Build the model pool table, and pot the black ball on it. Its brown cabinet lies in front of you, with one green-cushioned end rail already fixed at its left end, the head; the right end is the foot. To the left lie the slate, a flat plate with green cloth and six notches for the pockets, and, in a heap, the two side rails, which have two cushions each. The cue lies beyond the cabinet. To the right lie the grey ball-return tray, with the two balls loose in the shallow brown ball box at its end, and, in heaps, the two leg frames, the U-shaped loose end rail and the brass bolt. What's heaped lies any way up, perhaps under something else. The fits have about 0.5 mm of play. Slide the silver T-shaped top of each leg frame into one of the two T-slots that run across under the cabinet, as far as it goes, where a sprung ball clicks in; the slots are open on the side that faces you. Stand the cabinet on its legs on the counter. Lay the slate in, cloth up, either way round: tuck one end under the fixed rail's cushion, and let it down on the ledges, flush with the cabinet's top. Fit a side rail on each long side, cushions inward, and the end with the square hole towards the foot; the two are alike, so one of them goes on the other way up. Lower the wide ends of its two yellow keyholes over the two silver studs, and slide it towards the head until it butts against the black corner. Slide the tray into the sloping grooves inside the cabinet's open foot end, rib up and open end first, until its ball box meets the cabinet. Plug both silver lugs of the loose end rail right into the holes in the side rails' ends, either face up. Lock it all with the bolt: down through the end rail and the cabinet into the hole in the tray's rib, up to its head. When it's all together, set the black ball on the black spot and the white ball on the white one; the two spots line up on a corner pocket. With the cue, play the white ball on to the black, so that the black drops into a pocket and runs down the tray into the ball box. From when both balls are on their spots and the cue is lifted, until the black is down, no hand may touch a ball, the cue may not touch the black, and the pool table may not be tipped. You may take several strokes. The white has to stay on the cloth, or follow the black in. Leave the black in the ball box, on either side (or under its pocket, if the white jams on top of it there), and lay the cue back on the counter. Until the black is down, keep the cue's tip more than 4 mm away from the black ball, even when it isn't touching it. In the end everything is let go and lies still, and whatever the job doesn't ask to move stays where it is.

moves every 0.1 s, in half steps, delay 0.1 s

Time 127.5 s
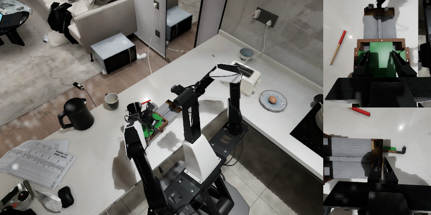C554 R522768450456581538569504572010 L495761419548570553573502432055

R454504444 L500508497
R456504446 L500508497
R460504450 L500508497
R474504464 L500508497
R479506470 L500508497
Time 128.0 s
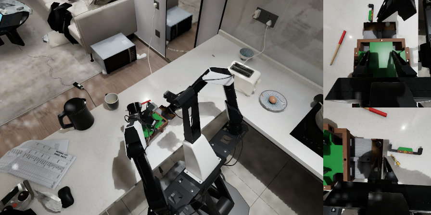C554 R512768438455582536568505573009 L495761419548570553573502432055

R483506474 L500508497
R481504471 L500508497
R488504481 L500508497
R490506484 L500508497
R493506487 L500508497
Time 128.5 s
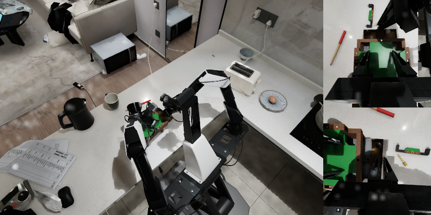C554 R508768434455581537568505573009 L495761419548570553573502432055

R493506487 L500508497
R493504487 L500508497
R493504487 L500508497
R493504484 L500508497
R496506490 L500508497
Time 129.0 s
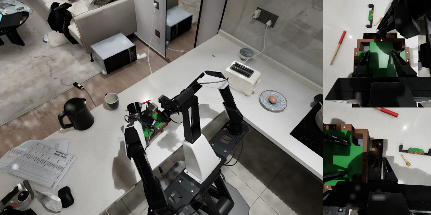C554 R506767432455582537568504573009 L495761419548570553573502432055

R499506493 L500508497
R499506493 L500508497
R499506493 L500508497
R499506493 L500508497
R499504493 L500508497
R499504493 L500508497
R500504494 L500508497
R500504494 L500508497
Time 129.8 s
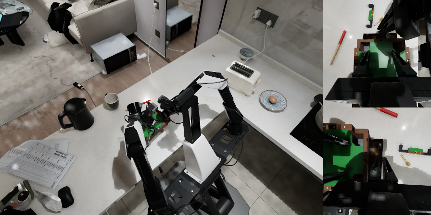C554 R506768431456582538569503573009 L495761419548570553573502432055

R500504494 L500508497
R500504494 L500508497
R500504494 L500508497
R500504494 L500508497
R500504494 L500508497
R500504494 L500508497
R500502494 L500508497
R503502500499500501510 L495496489497498497500
R507504507499500501510 L489484483500498494500
R508502511500500500506 L475484468509498489500
R511498517 L465484461517500483500
R507468516503506497500 L462490464519498485500
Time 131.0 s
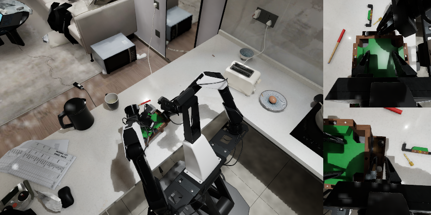C554 R505769430455582534567506574019 L491761414553564556573499432055

R505440514504508496500 L468494473517496489500
R504446533501522499525 L483504483509498494500
R508470548497532503525 L492516491
R515494553497538497514 L497514497
R519504551497540494500 L496514496
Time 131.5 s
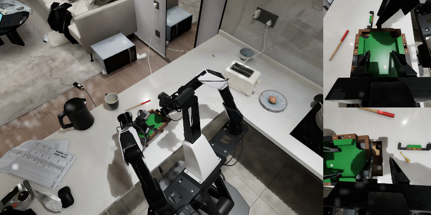C554 R507763434463585538579508560043 L488761411556556561573501432055

R516508546499538496500 L496512496
R518508544499538496500 L496512496
R518510544499538496500 L496514496
R516510543497538497500 L496512496
R519510543496538496500 L496512496
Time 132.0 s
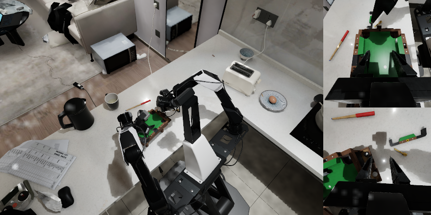C554 R509767440477588542594510532043 L488761411556556561573501432055

R521508541496536496500 L496514496
R521508541499536496500 L496512496
R521510541499538496500 L496512496
R521510541496538496500 L496512496
R522510543496536496500 L496512496
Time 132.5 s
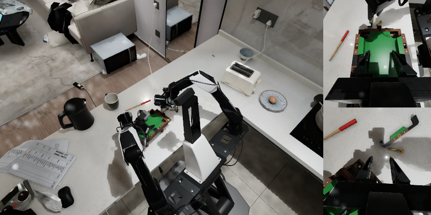C554 R512771446492591540600509501043 L488761411556556561573501432055

R523508544497536497500 L496512496
R522506543499538496500 L496514496
R522506543499538496500 L496514496
R522508543496536496500 L496512496
R525506543496536496500 L496514496
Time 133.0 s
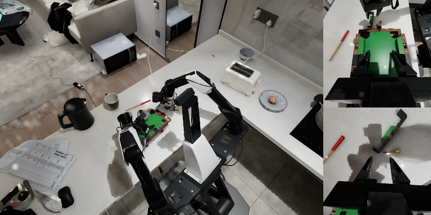C554 R516775452505594534595506470043 L488761411556556561573501432055

R526504544497538497500 L496512496
R525504543497538497500 L496514496
R525504543499536496500 L496512496
R518500533500522497500 L496512496
R517500529500518497500 L496512496
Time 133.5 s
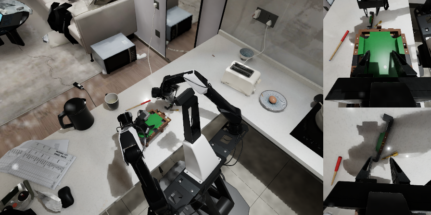C554 R519778458515595526583502444043 L488761411556556561573501432055

R518498527500522497500 L496514496
R518498530500522497500 L496512496
R517498526501516496500 L496512496
R515496524501514496500 L496512496
R515498524500518497500 L496512496
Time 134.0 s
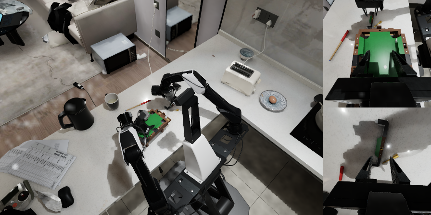C554 R520779460519596521575500433043 L488761411556556561573501432055

R518500527500520497500 L496512496
R517498526503516497500 L496512496
R512494519503508497500 L496512496
R511490514 L496512496
R511488514 L496514496
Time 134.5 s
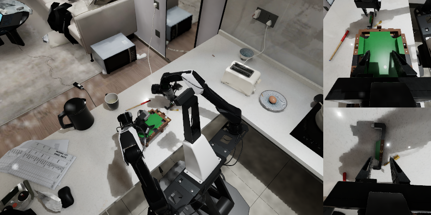C554 R521781462521596517568498427043 L488761411556556561573501432055

R511488514 L496512496
R511488514 L496512496
R507492510 L496512496
R504494507 L496514496
R503496503 L496512496
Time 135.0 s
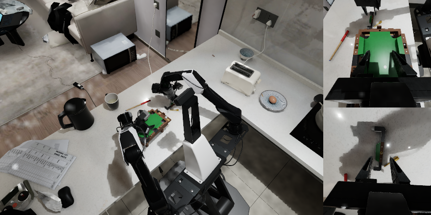C554 R522780463521596518567499426043 L488761411556556561573501432055

L496512496
L496512496
L496514496
L496512496
L496512496
R503514506 L496512496
R506526509 L496512496
R506528509 L496514496
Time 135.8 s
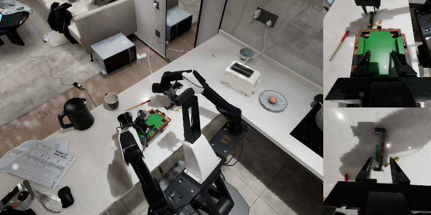C554 R523781465521596518567499426043 L488761411556556561573501432055

R506524506501500501500 L496512496
R503520506 L496512496
R504516504 L496514496
R501512504 L496514496
R500512503 L496512496
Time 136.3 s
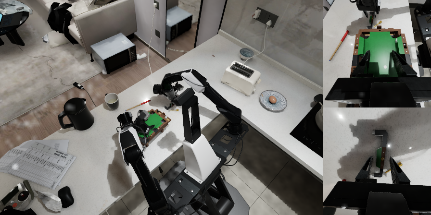C554 R524786466521596519567500426043 L488761411556556561573501432055

R501516501 L496512496
R501518501 L496514496
R501512501 L496514496
R500506500500498500460 L496512496
R500504500500498500460 L496512496
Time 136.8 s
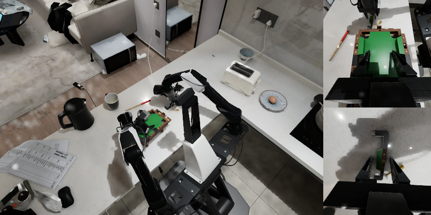C554 R524788466521596519567500426029 L488761411556556561573501432055

R499502499500500500471 L496514496
R499502499500500500478 L496512496
R499502499500500500478 L496512496
R500502500500500500478 L496512496
L496514496
L496512496
L496512496
L496512496
L496512496
L496512496
L496514496
L496512496
L496512496
L496512496
L496512496
L496512496
L496512496
R497474497 L496514496
R496450493 L496512496
R496432487499488501490 L496512496
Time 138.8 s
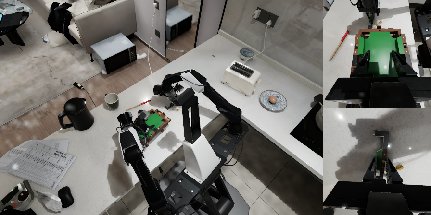C554 R525785467522596519567499426023 L488761411556556561573501432055

R499426482497478503490 L496512496
R503434475496468501490 L496512496
R505446470496464499490 L496514496
R500458469496464499490 L496512496
R499466470496464496490 L496514496
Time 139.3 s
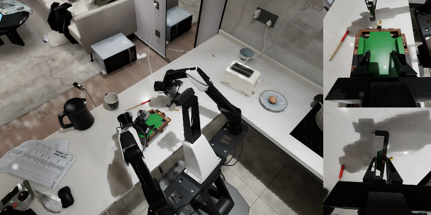C554 R524772461516596521584497445023 L488761411556556561573501432055

R498472472494464497490 L496514496
R496478470496464499490 L496512496
R491478470496464501490 L496512496
R489480472496464499490 L496512496
R486482471497464500490 L496512496
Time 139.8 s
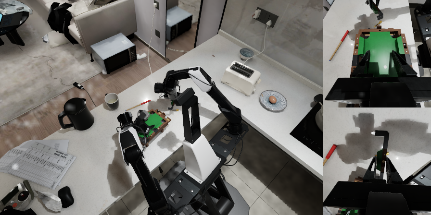C554 R522768454512597522597494475023 L488761411556556561573501432055

R483484471497464500490 L496512496
R481484469497464503490 L496512496
R481484471497464503490 L496514496
R479482470497464503490 L496512496
R479482473500464503490 L496512496
